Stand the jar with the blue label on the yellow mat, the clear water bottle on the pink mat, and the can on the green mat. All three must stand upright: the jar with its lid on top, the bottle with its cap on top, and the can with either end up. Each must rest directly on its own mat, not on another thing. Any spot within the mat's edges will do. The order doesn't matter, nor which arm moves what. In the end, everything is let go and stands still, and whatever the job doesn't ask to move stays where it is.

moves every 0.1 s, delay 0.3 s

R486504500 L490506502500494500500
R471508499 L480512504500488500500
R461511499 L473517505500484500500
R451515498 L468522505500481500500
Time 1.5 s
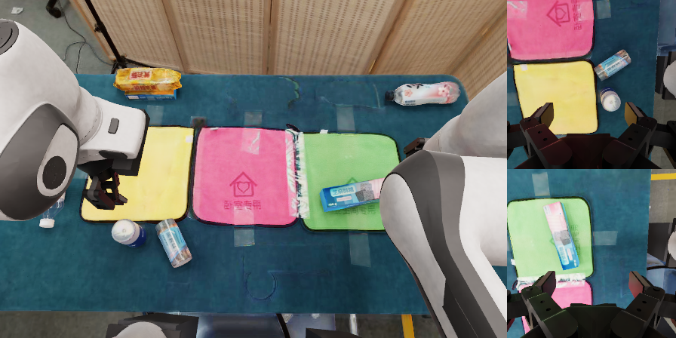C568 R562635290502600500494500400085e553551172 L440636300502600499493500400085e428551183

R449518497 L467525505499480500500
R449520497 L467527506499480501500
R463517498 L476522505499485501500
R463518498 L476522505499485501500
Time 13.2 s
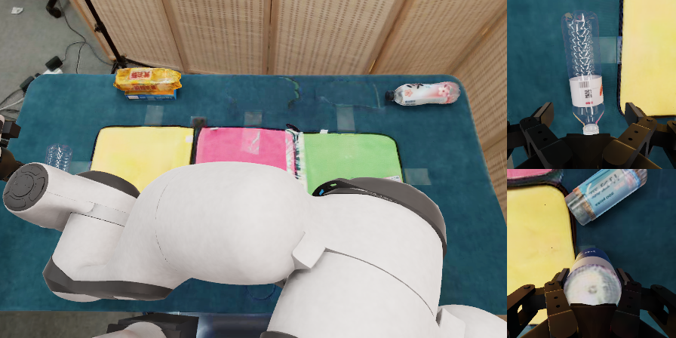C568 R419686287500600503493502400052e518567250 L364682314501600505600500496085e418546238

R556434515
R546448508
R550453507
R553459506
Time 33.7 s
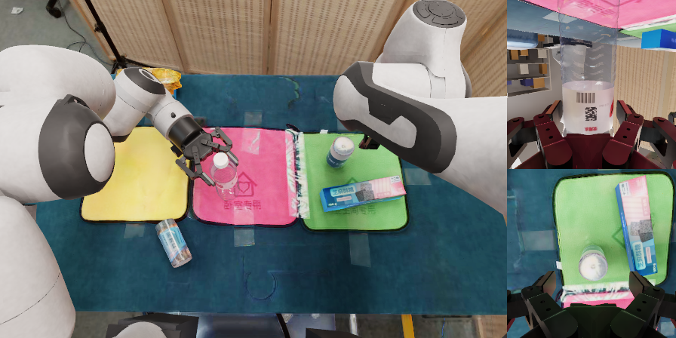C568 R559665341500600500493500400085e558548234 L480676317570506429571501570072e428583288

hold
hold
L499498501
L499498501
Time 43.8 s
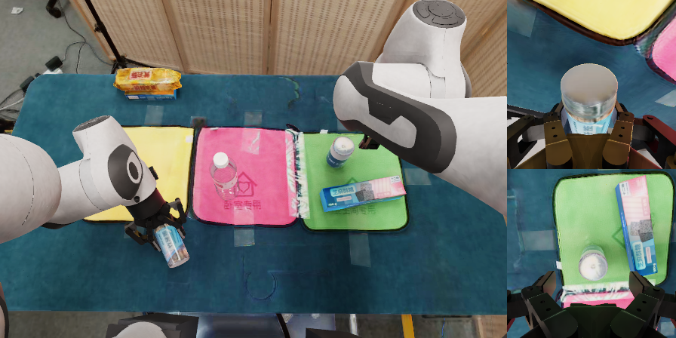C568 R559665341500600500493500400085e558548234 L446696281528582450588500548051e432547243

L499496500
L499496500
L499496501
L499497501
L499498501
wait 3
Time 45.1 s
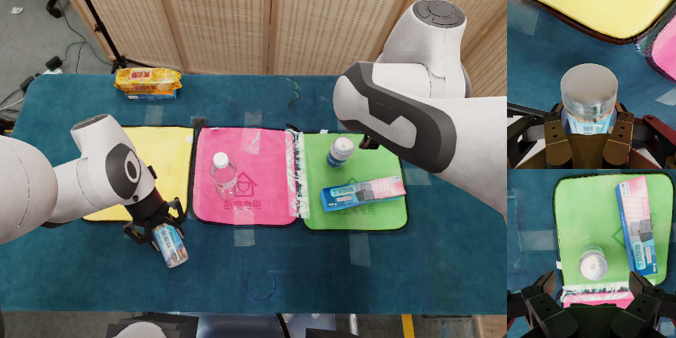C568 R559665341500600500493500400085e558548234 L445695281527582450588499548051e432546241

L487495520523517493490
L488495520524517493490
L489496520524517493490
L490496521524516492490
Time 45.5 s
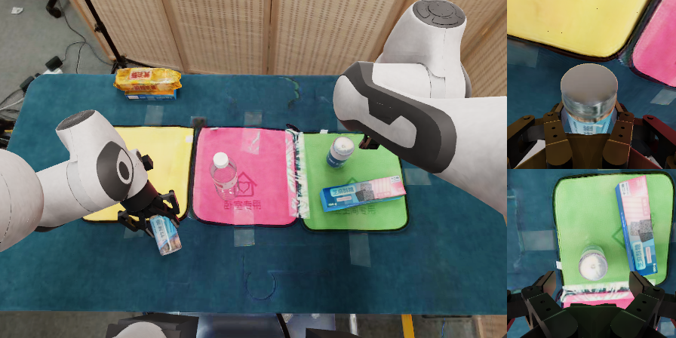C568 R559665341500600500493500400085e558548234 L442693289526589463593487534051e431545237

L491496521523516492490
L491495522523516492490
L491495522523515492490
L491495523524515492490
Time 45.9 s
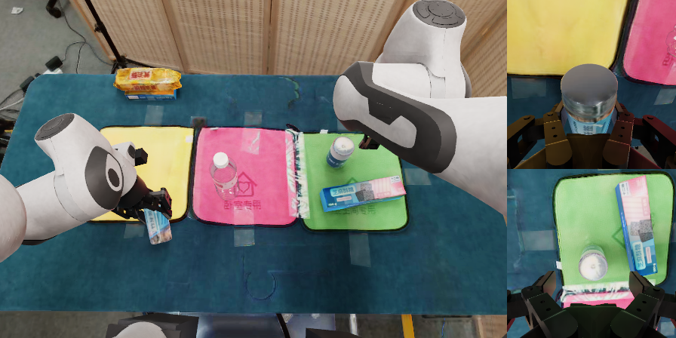C568 R559665341500600500493500400085e558548234 L437692295526594479596476513051e430544231

L491496523524515493490
L491496522524516493490
L492496522523516494490
L492496523523516494490
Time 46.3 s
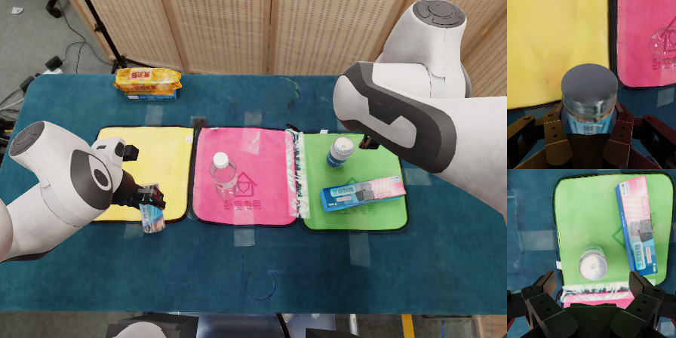C568 R559665341500600500493500400085e558548234 L434690302531595495595468492051e429544228

L491495525523515495490
L490495527524515495490
L489495529524515495490
L489497530523515495490
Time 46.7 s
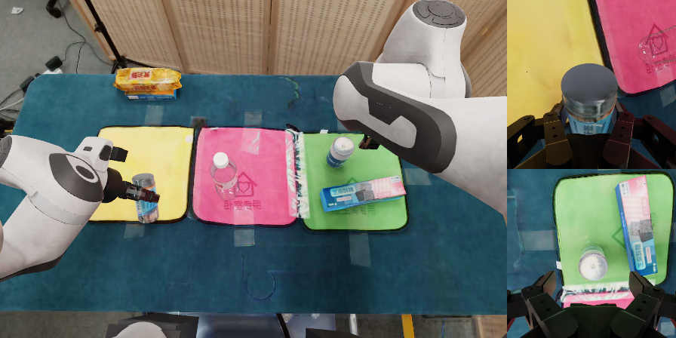C568 R559665341500600500493500400085e558548234 L431688308539592510589465470051e427544228

L489498530522515495490
L487501531521515496490
L485504531521515496490
L483507531521515496490
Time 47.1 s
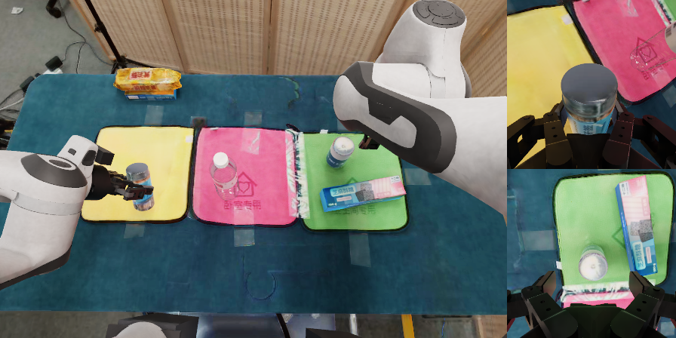C568 R559665341500600500493500400085e558548234 L428684314548584525580470449051e426544228

L481509532521515496490
L480512532521514497490
L480514533521514497490
L481520532521514497490
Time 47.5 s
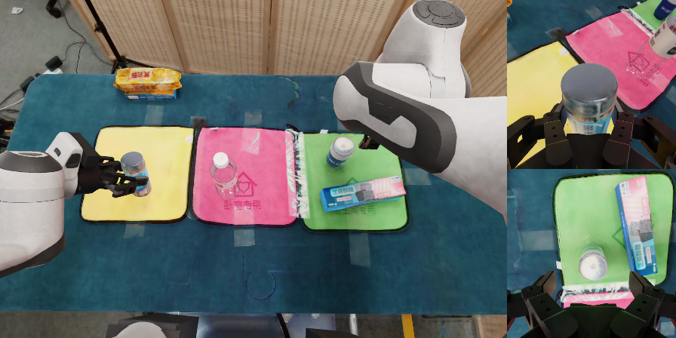C568 R559665341500600500493500400085e558548234 L426680320558574534569478431051e424544232

L482525532521514496490
L484535526516510498490
L486541521510505500490
L490543517505502502490
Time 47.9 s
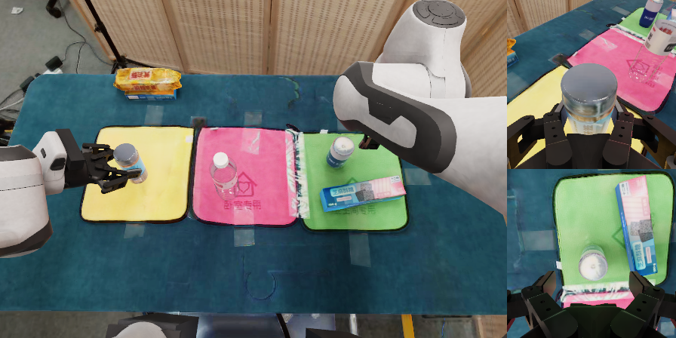C568 R559665341500600500493500400085e558548234 L423679326568562539556490417051e422547241

L493539514503500502490
L495533514503500502490
L495528513503499501490
L495525512503499501490
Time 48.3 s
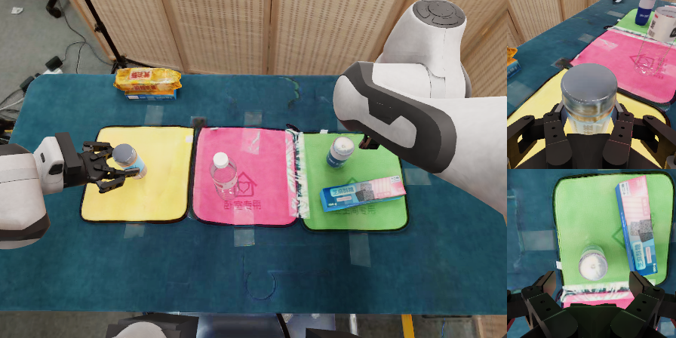C568 R559665341500600500493500400085e558548234 L420685329572557539550497413051e421551253

L495525512503499501490
L495525511503499501490
L495525511503499502490
L495523511503499502490
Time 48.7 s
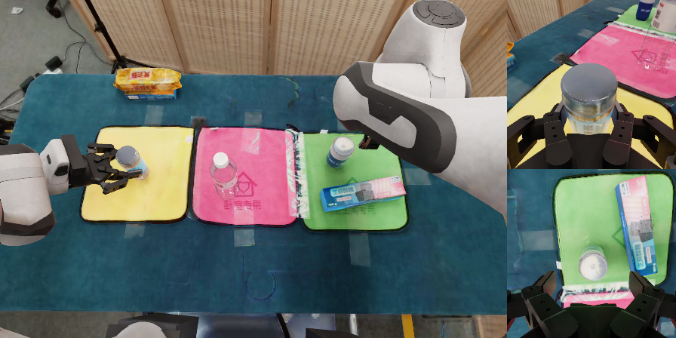C568 R559665341500600500493500400085e558548234 L420690330572557539549497413051e421554258

L495521510503498502490
L495518510503498501490
L495517510503498501490
L495516510503499501490
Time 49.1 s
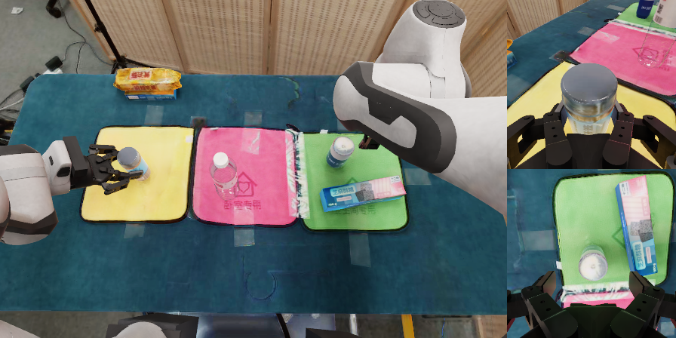C568 R559665341500600500493500400085e558548234 L420692330573557538549497413051e420555260

L495516510503499502490
L496517509502499502490
L496517509502499502490
L496517508502499502490
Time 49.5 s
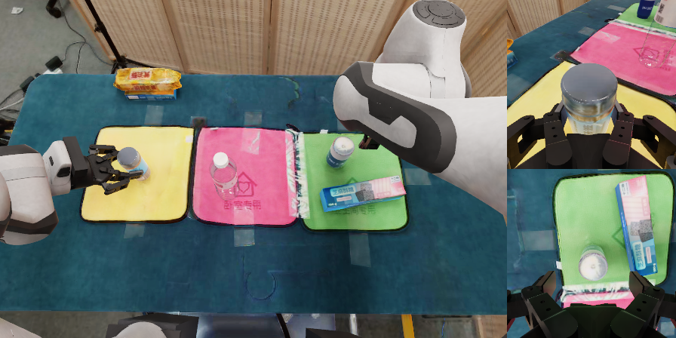C568 R559665341500600500493500400085e558548234 L420692330573557539549497413051e420556261

L496517508502499502490
L496517508502499502490
L496517508502499502490
L496517508502499502490
L496517507
L496515505
L497511503
L498505502
L498505500
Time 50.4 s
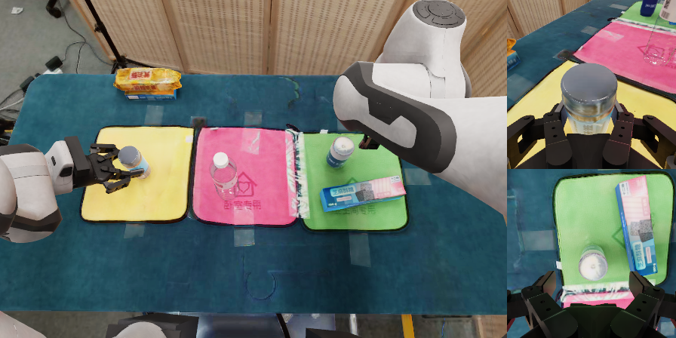C568 R559665341500600500493500400085e558548234 L420694332572557540549499413051e420557263

L498505500
L498505500
L498504500500499501534
L498503500500499501534
L498502500500499501534
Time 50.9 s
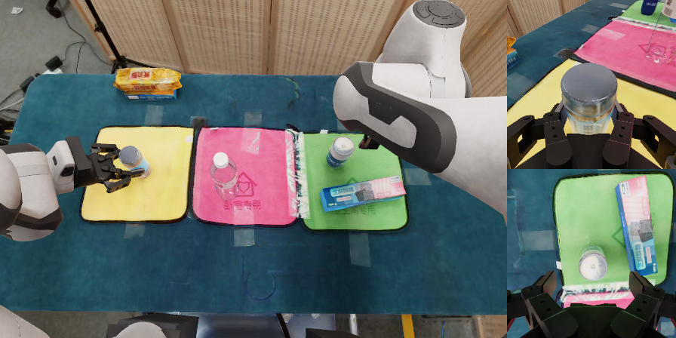C568 R559665341500600500493500400085e558548234 L419695333572556540549499413051e420558264

L498501499500499501526
L489491494500499501513
L479482488
L468466481
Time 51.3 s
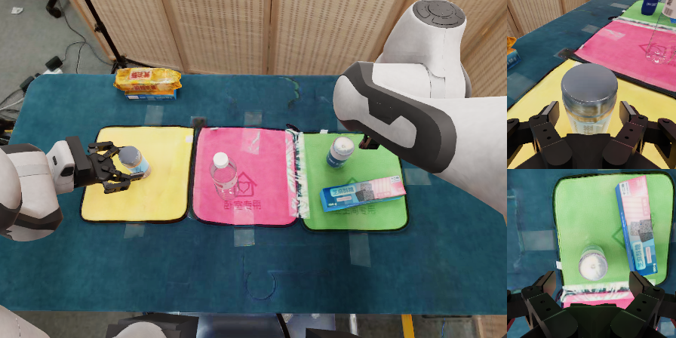C568 R559665341500600500493500400085e558548234 L419695333572556540549500413079e420558264

L461451474
L468431476
L479418480
L494433485
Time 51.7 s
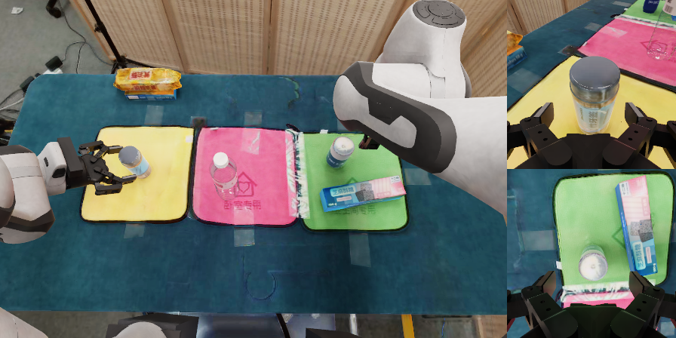C568 R559665341500600500493500400085e558548234 L413693331571557541550501413085e419557261

L505454486
L511477485
L511494483496500499500
L507500487497500500500
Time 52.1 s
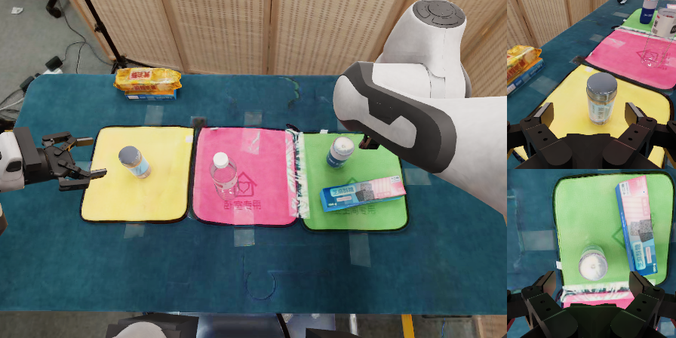C568 R559665341500600500493500400085e558548234 L404675330571557542550503413085e417550249

L502499493
L499497498
L498495500
L498495500
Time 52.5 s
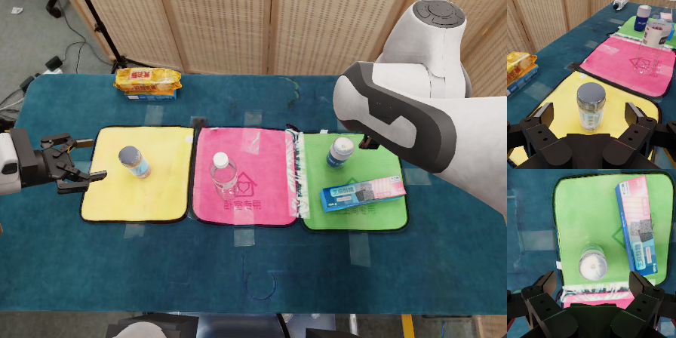C568 R559665341500600500493500400085e558548234 L407672326572556541550500413085e418548243

L498495500
L498495500
L498495500
L498495500
L499495500
L499495500
L500497500
hold
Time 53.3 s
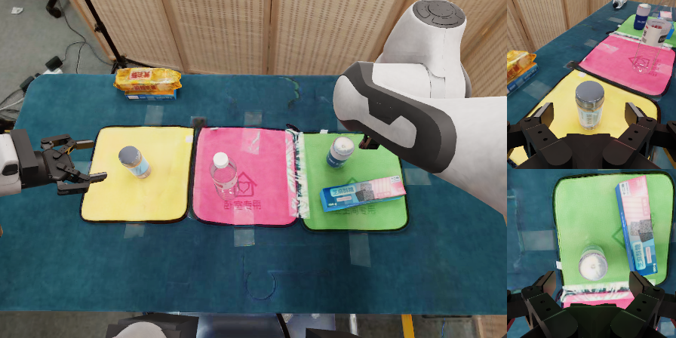C568 R559665341500600500493500400085e558548234 L406672325572557541550500413085e418548242

hold
hold
hold
hold
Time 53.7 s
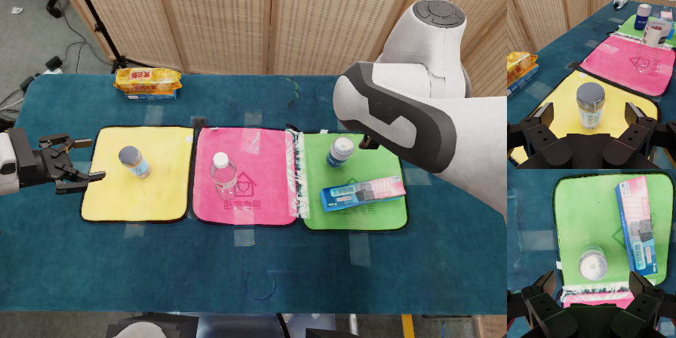C568 R559665341500600500493500400085e558548234 L406671326571557541550501413085e418547241

done
